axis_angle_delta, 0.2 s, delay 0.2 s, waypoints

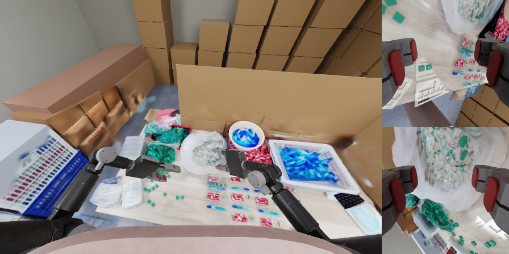R 542 -184 133, 57 37 -73, -72 -21 -66, 104. L 417 110 152, 14 -64 -75, 14 -74 66, 106. Base. Camera 79 -1 943, 68 -1 -73, -1 -100 1

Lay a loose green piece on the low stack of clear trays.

right rotation: -0.32 0.94 0.15 0.6; gripper: 10.6
left position: 0.1 0.3 -0.3; rotation: 0.88 0.48 0.00 0.1
base: 0.0 0.0 -0.1
